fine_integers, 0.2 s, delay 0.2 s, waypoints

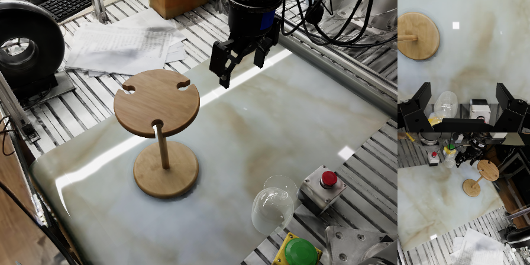R 440 12 250, -1 2 -100, -1 -100 -2, 87. Camera 130 396 709, 45 -40 -80, -65 -76 1
44048,1178,25043,-31249,113,150,8720

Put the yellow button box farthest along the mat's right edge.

27542,4614,21870,-31196,893,1223,8720
